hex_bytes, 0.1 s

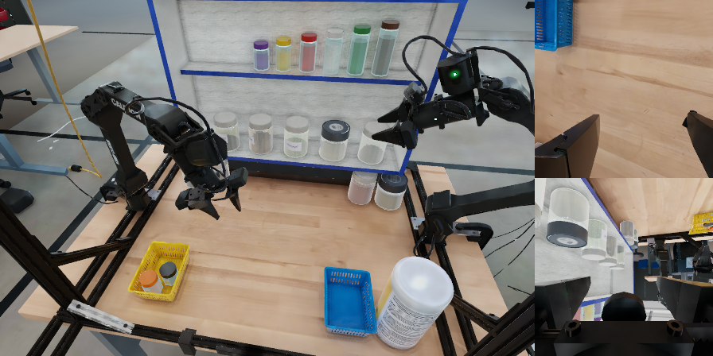R 268 390 627, -78 50 37, -42 0 -91, 80. L -109 527 484, 42 89 -15, -90 43 0, 57. Camera 740, -1 66 75, 100 2 0

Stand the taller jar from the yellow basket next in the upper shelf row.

8008008008008008000008E49398516D7888995473
